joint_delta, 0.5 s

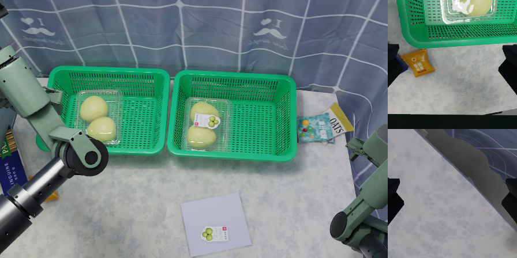R joints 135 -91 -48 -109 -32 142 0, 419 -463 110, 3 -2 -100, -70 -72 -1, 75. L joints -3 114 -146 -85 67 140 33, 488 327 246, -2 -20 -98, -3 -98 20, 75. Camera 17 -39 1180, 42 1 -91, 3 -100 0

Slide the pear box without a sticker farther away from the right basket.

L605502660619237378666500
